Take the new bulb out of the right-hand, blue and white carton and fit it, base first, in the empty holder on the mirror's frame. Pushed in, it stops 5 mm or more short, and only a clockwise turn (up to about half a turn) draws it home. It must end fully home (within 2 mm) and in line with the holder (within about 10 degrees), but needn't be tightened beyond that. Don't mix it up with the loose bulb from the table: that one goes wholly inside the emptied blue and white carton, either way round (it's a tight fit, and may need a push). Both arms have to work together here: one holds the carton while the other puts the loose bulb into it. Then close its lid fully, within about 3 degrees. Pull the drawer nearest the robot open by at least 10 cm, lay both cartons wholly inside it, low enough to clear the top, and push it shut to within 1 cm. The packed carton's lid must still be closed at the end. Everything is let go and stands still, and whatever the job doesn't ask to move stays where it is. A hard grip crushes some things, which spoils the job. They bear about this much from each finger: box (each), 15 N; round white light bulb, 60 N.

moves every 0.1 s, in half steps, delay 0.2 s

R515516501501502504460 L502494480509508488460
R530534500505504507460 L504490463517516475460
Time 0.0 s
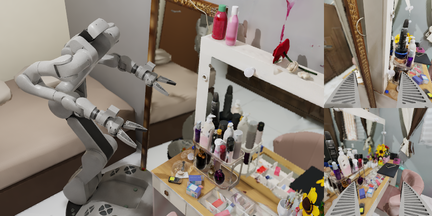C534 R470772582587535465464498407119e324727652 L512776702586537465462500407119e354724744

R540538501505502509465 L505490454520520472468e530512574
R542536500503502509491 L504488450520520472493e538520578
R542536500503504508500 L502486444521522469500
R542536500505504507500 L503486448519522470500
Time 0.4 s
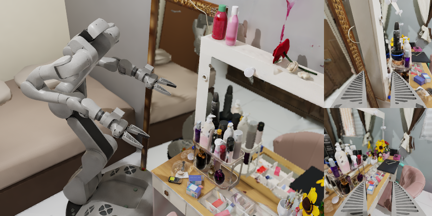C534 R475779582584541465462499407067e329735651 L513774696587528460455516412070e357726750

R542538498505504509500 L505486449519522470500
R542536498503504509500 L506486451521520469500
R542536498503504508500 L506486451521520469500
R542538498505504507500 L506484451519520470500
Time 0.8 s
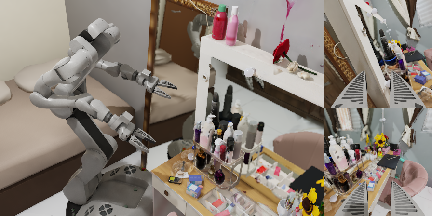C534 R482787582581547464460499408064e339748648 L514771686585516450448538423068e364731759

R542540498505504509500 L506484451519520470500
R542538500505504509500 L506484451519522470500
R542536500505504507500 L506484451521522469500
R542536500503504508500 L505484449521520469500
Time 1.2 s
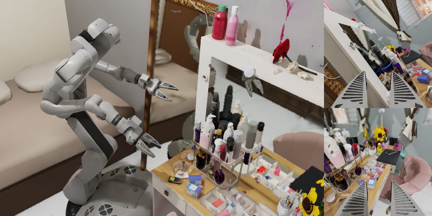C534 R490795582577553464458500409064e350757647 L515769676580507440448558437068e372738763

R542538500503504509500 L504484450518520468500
R542538500505504509500 L504486452518520468500
R542536500505504509500 L506486451521520469500
R542536500505504509500 L506484451521520469500
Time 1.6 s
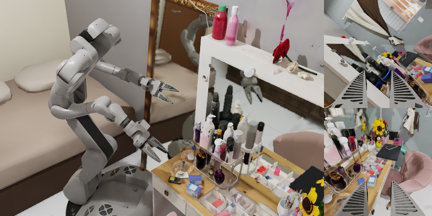C534 R497803582572559463455499411064e363763646 L516766666572500430455576454068e382745767

R543536502505502509500 L504484452519520470500
R543536502505502509500e559516488 L505486454519522470500
R540538501503504508500e559512486 L507486453521522469500
R542538498503504508500 L506484451521520469500
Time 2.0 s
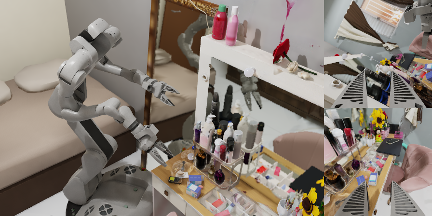C534 R505811583567565464453500412064e376766646 L516764657561497421466590471068e394750770

R543538502505504509500 L504486452521520469500
R544534504507504508500 L502488451521520469500
R540536499505504509500 L504490452521522469500
R540538499505504509500e558502484 L504488452521522469500
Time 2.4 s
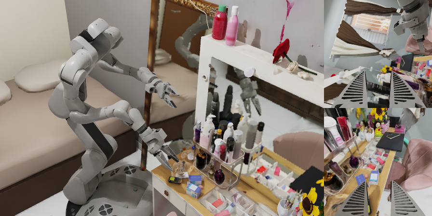C534 R513820583562570464451499413064e387768644 L517760647549498413483598488068e409753773

R539538497505504509500e557502480 L506488451521520469500
R538536493503504509500 L504488452521520469500
R537536496503504509500 L505490454521520469500
R536536500505504509500 L507490455520520467500
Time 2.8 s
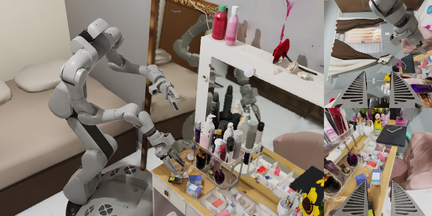C534 R520828583556575465449499414064e399768642 L518758637536502407503600503068e425755774

R535534496506504511500 L509488454520520467500
R534532494506504511500e558492473 L510486456521520469500
R523518494502504506500e532500472 L508490474514512480500
R516516486502504506500 L509492478510510481500
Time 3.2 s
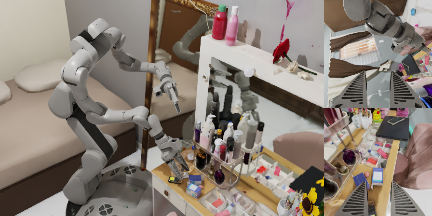C534 R526836583550580467447499415064e410766640 L518756628523509403525596514068e441753773

R517520488503504508500 L503498473512512481500
R518520491505504507500 L506492475512512481500
R512510498 L507494485509506488500
R509508497501502504500e513502476 L507496489507504491500
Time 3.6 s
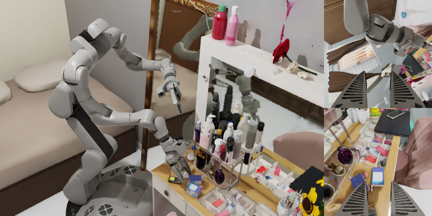C534 R530840582545583468445497417064e417765636 L518755622516514402538590519068e452751771

R507512495501502504500e513502470 L504500486507506489500
R508508487499500504500 L504500488507506489500
R508506493501500504500 L505496490507506491500
R509506495 L503498490507506491500
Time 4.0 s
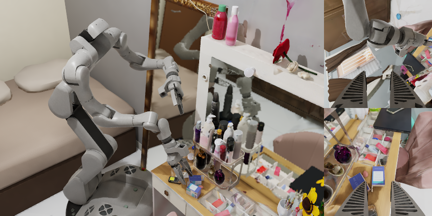C534 R531843581542585469444497417064e420764633 L519754619513518402545587522068e458749769

R505510496501502504500 L505498490506504492500
R505510496503504503500e513500476 L505500490506504492500
R507504495e508502474 L504502494504502494500
R504498488 L504502499
